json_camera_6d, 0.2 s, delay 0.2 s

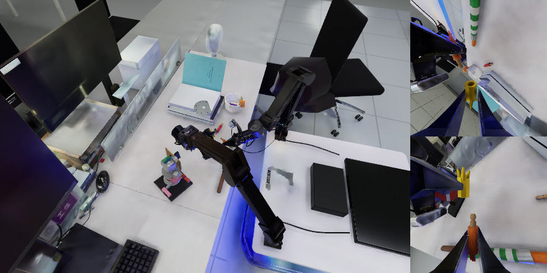R 99 39 1160, -90 33 29, 22 -25 94, 12. L 28 -7 1139, 55 -18 82, -74 34 58, 20. Camera 1023, 0 -62 -79
{"right": {"position": [0.099, 0.039, 1.160], "rotation": [-0.388, -0.910, -0.148, 0.218, -0.246, 0.944], "gripper": 0.012}, "left": {"position": [0.028, -0.007, 1.139], "rotation": [0.384, 0.922, -0.055, -0.742, 0.343, 0.576], "gripper": 0.020}}

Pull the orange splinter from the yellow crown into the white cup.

{"right": {"position": [0.157, -0.041, 1.197], "rotation": [-0.524, -0.847, -0.086, 0.470, -0.372, 0.800], "gripper": 0.000}, "left": {"position": [0.046, 0.032, 1.157], "rotation": [0.070, 0.932, -0.357, -0.934, 0.187, 0.305], "gripper": 0.000}}
